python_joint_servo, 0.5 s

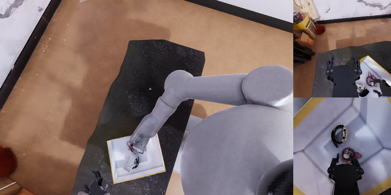R joints 46 -2 -104 -59 47 41 7, 288 140 47, 4 34 -94, 99 -15 -1, 43. L joints 15 27 -4 -105 -21 36 -9, 458 324 228, 80 -11 -59, -15 -99 -2, 69. Camera 287 -37 1021, 6 -17 -98, -94 -35 0
right.servo_j([0.798, -0.029, -1.808, -1.038, 0.812, 0.718, 0.116])
right.gripper.move(0.043)
left.servo_j([0.270, 0.480, -0.075, -1.831, -0.363, 0.633, -0.161])
left.gripper.move(0.069)

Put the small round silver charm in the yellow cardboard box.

right.servo_j([0.878, 0.261, -1.626, -1.542, 0.871, 0.967, 0.033])
right.gripper.move(0.024)
